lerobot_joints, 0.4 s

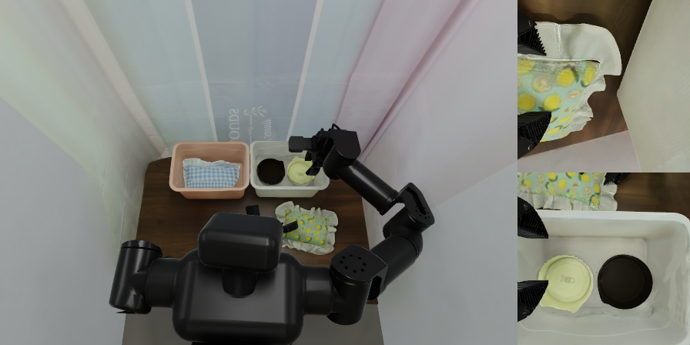R joints -54 -49 63 -103 13 44 78, 473 -218 236, 3 15 -99, 100 5 4, 46. L joints -3 11 -56 -78 68 7 7, 289 -168 39, 45 -72 -53, -12 -63 77, 59. Camera -45 -26 1383, 39 0 -92, 5 -100 2
{"right_j1.pos": -54.1, "right_j2.pos": -48.9, "right_j3.pos": 63.3, "right_j4.pos": -103.3, "right_j5.pos": 13.2, "right_j6.pos": 44.0, "right_j7.pos": 78.4, "right_grip.pos": 44, "left_j1.pos": -2.8, "left_j2.pos": 11.4, "left_j3.pos": -55.5, "left_j4.pos": -77.9, "left_j5.pos": 67.9, "left_j6.pos": 7.2, "left_j7.pos": 6.8, "left_grip.pos": 56}

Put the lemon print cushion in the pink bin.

{"right_j1.pos": -54.0, "right_j2.pos": -48.9, "right_j3.pos": 63.3, "right_j4.pos": -103.3, "right_j5.pos": 13.1, "right_j6.pos": 44.0, "right_j7.pos": 78.3, "right_grip.pos": 45, "left_j1.pos": -3.0, "left_j2.pos": 11.1, "left_j3.pos": -56.2, "left_j4.pos": -76.9, "left_j5.pos": 67.9, "left_j6.pos": 6.5, "left_j7.pos": 6.6, "left_grip.pos": 14}
